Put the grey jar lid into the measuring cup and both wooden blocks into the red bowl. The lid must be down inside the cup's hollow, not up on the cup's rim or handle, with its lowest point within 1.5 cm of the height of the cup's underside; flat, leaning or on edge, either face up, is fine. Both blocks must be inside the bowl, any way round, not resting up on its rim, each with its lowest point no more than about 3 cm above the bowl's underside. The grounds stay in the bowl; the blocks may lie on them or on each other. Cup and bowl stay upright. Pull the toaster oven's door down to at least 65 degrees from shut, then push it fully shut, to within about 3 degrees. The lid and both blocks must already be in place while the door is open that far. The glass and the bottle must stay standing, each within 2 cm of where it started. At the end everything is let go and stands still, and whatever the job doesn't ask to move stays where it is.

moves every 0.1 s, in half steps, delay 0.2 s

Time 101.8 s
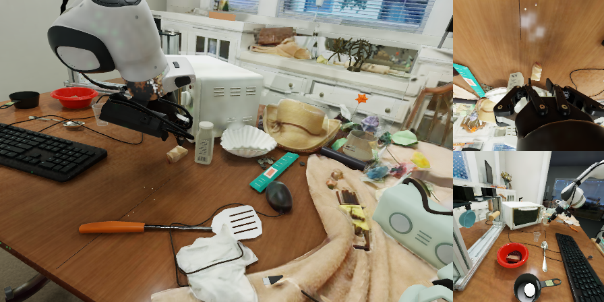C527 R475577404517588545408497540044e413439324

R513490505501498492500
R510492503501498494500
R506494499
R504498498
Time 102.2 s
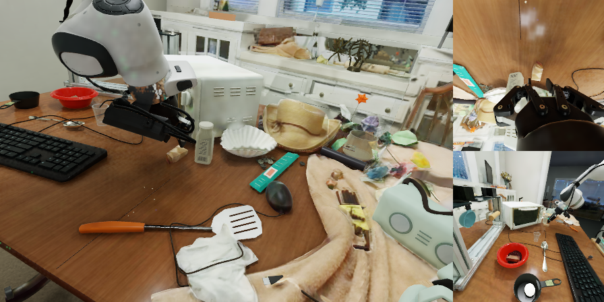C527 R476576405518587546408499540044e415441323

R504500496
R502502496
R500504498
hold
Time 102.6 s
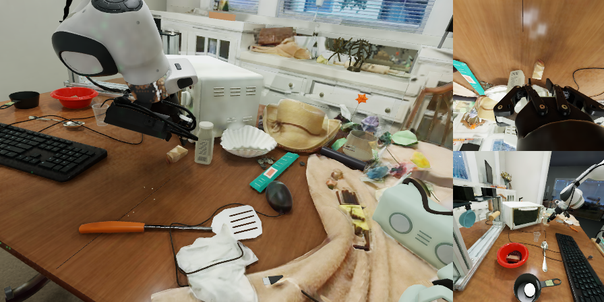C527 R477576405519587546408500539044e415441323

hold
hold
hold
hold
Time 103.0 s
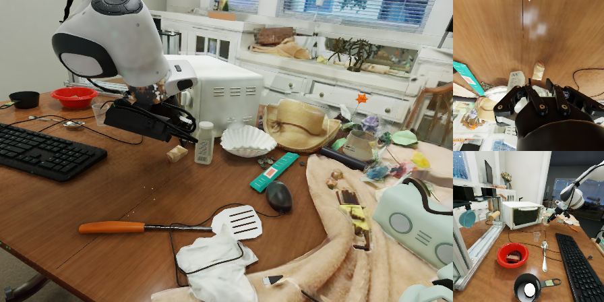C527 R477576405519587546408499539044e416442322

hold
R500516502500502498505
R499534506498504498505
R497550506
R497560506
R500550504
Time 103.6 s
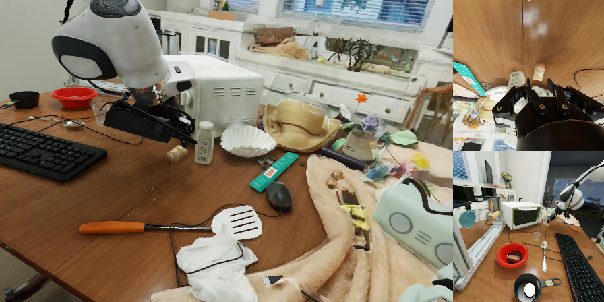C527 R477578406520586546409500540049e417444322

R506538501
R508524501
R508514501
R506510501
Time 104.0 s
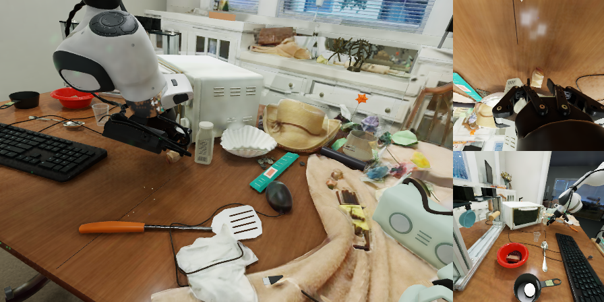C527 R476584406520587546409499541049e421448323

R506508499
R504510500498496498491
R504508500498498500491
R502508500500498500460
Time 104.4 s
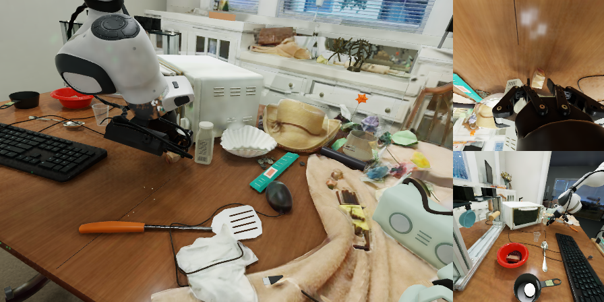C527 R477585406520587546409500541047e422449323

R502506500500500500460
R500504500500500500462
R500502498500500500471
R500466498500500500474
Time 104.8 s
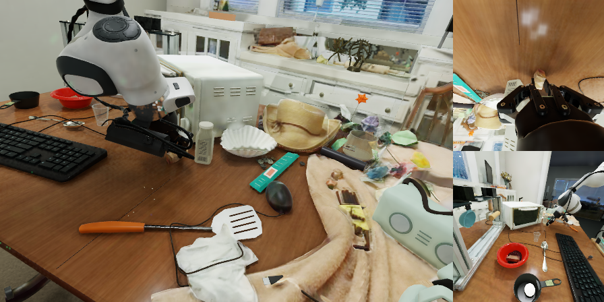C527 R477585406520587546408500540026e422449323

R500428498500500500474
R494374501498498502474
R484328502496496504490
R464302506493494507490
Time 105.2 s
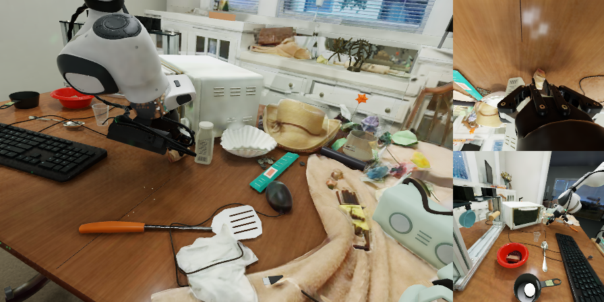C527 R479581407521586547408501540026e418445323

R444296502490496505490
R414310508486496505490
R395326514484496506490
R374354528482498506490
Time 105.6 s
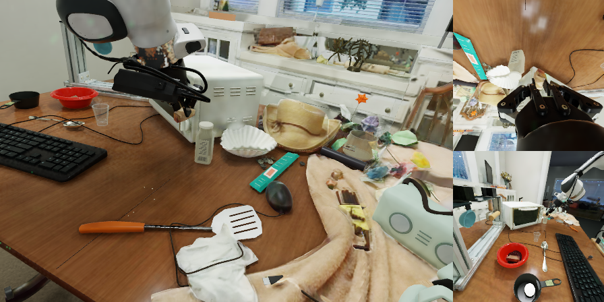C527 R478552414519585549406500535026e398430327

R364372544482498506490
R351402555482498504490
R345424563484500504490
R340450570486502503490
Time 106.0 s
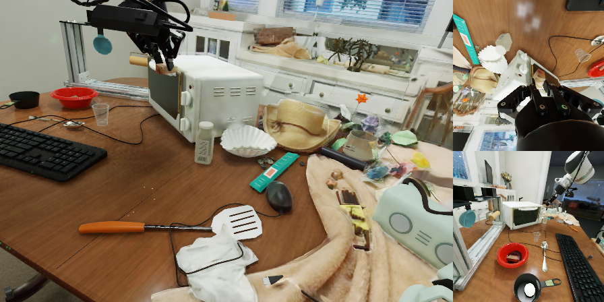C527 R462530425514587547405500530026e370421335

R341470576488502503490
R343488578488502503490
R345502582490502503490
R349508583490502503490
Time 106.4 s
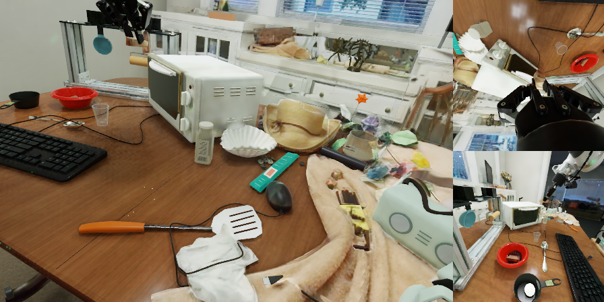C527 R439522441513589544404501527026e351421340

R354510587490502503490
R360510592490502503490
R363514598490500501490
R369530597492500501490
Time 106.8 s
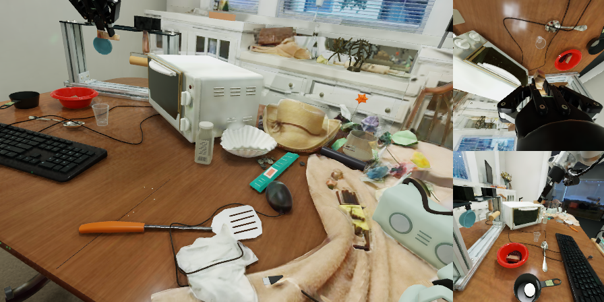C527 R414522456510590541403500524026e342422343

R377546597492500501490
R388578589492502501490
R400604584490502501490
R422638570492506499490
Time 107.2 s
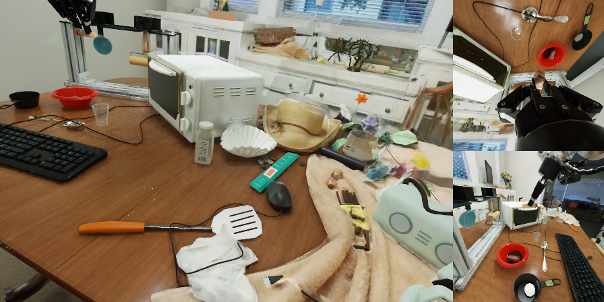C527 R392526472507591540402499520026e339426349

R442668560492508499490
R466692544493508495490
R485704532493506495490
R502684520493506495490
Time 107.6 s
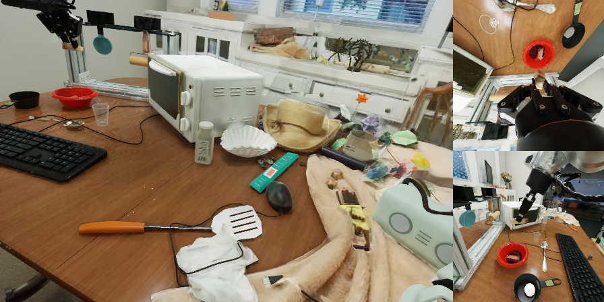C527 R377543482505592539402497520026e333433361

R513656513496504496490
R515602511
R513560511
R509532509
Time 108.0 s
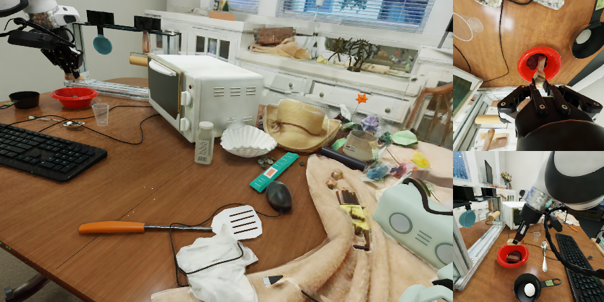C527 R377566483508593537402501521026e328444372

R505522506
R504522502
R504524498
R506524497
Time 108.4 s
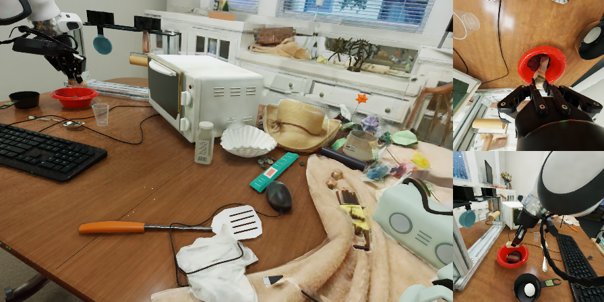C527 R377567485508592537402501521026e328447375

R506518499
R502510500
R500504502
hold
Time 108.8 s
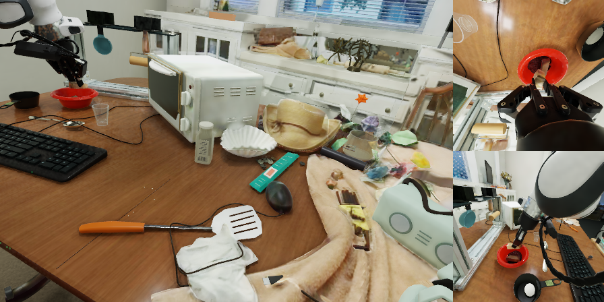C527 R378570484508593536402500522026e329448376

hold
hold
hold
hold
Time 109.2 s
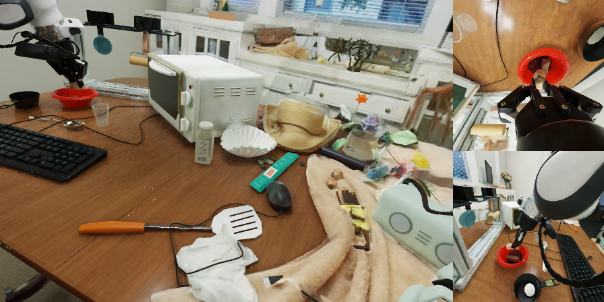C527 R378570484508593537402500521026e328448377

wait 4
R497514494
R497530492
R497546492
R501560492
R504554496
R506544501
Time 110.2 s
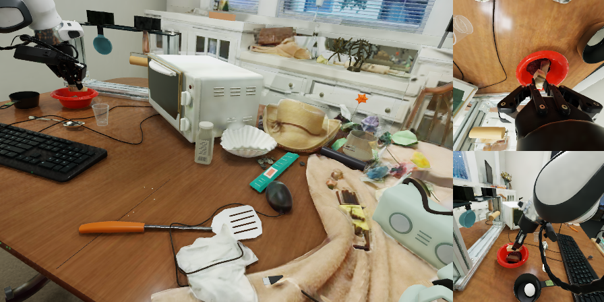C527 R377574483507593537402499522026e328450378

R505528508
R503516510
R501510510500500500514
R501506510500500500511
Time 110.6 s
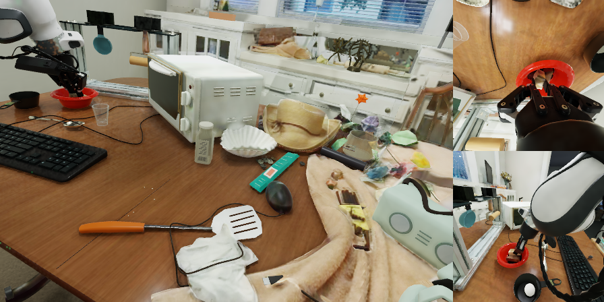C527 R377580482508593536402500522026e328452380

R501504508500500500511
R501502508500500500505
R501492506
R500482504
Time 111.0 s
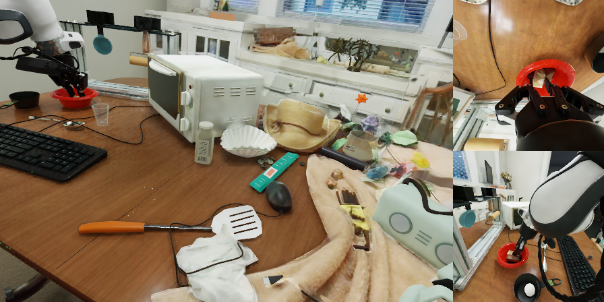C527 R377580483508593536402500522037e328453380

R502448502500498496500
R504416500499498492500
R528394475495490468500
R547386447493484448500
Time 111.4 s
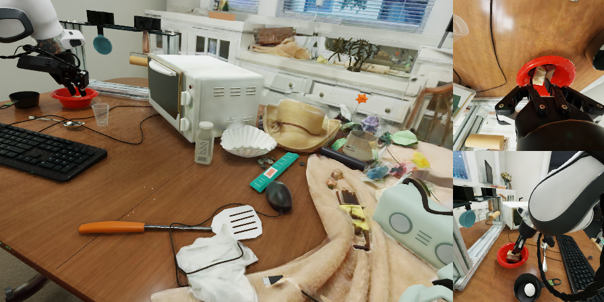C527 R379575485511592538402503521037e326452378

R580402410489480433500
R607420387490478423500
R628436375490478419505
R644440371487476413505
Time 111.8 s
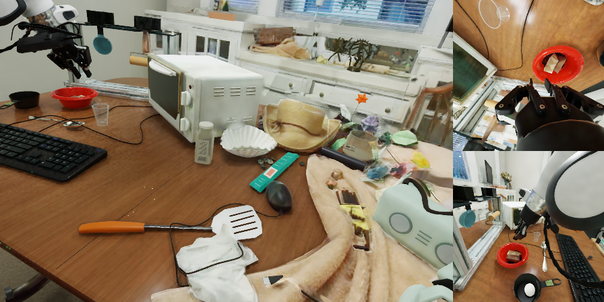C527 R389558480534586539406532511037e318450371

R650440375487476411506
R649436379487474409500
R647436385487474411500
R646438389486474415500
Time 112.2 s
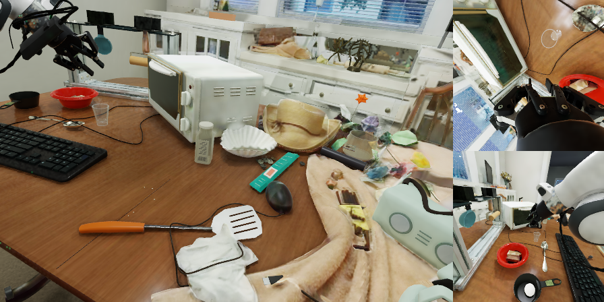C527 R410549464563565543428570499044e313452369

R646456411486476421500
R644472434485482427500e433746573
R602488458491486449500e406778547
R589494483494496462500e420770540
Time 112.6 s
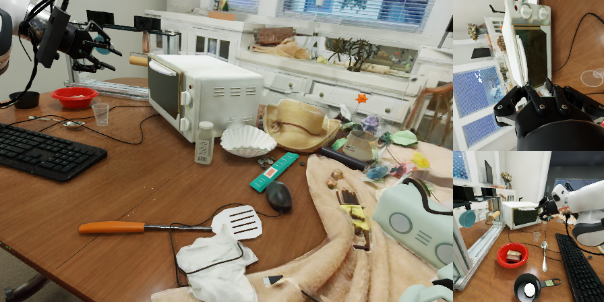C527 R431540451578540549461591488044e312462375

R562490492499500470500e434726521
R542482496506502479500e455668508
R520482500507502485500
R506484503505500491500
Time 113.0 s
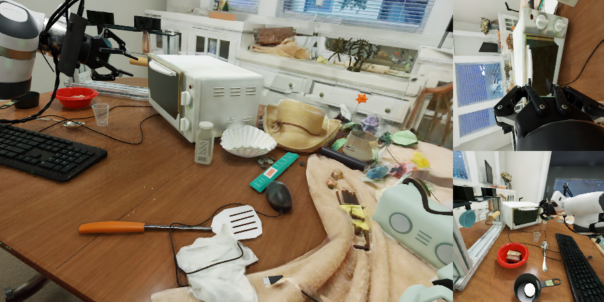C527 R441541449581532549473595483044e306483381

R502484502
R502486498
R502488496
R501490494
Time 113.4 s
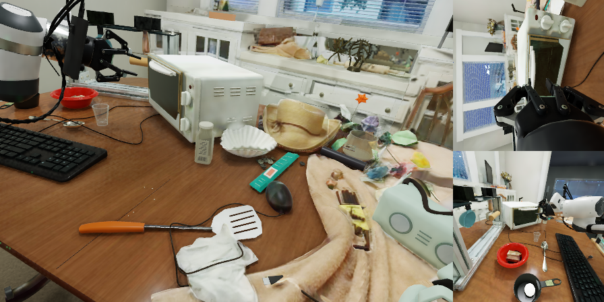C527 R442540450582528550477596484044e304493381

R501494494
R499498492
R499500492
R499502492
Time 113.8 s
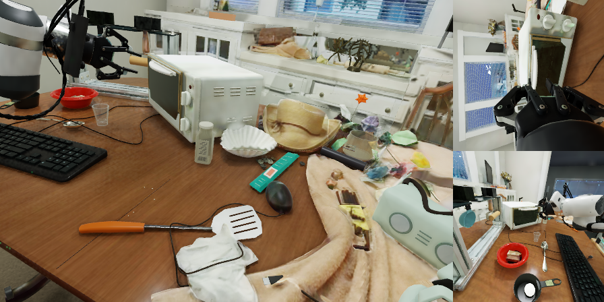C527 R442539450582528550477596485044e304493381

R500502496
hold
hold
hold
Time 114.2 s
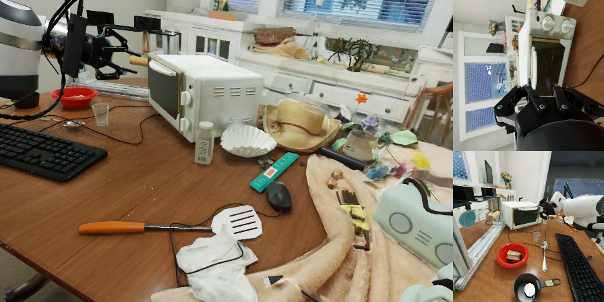C527 R442539449582528550477596485044e303494381

R512504503498506498500
R523506508496512498500
R537510512494520497500
R548512519494526497500
R557516529496520496500
R564518534496512498500
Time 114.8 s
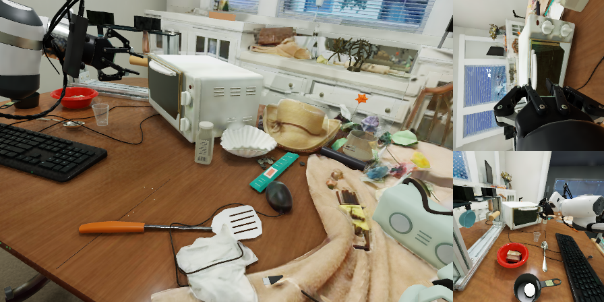C527 R445540449586528543477596485044e304494381

R565518532498506500500
R565520528
R551520523
R534518523
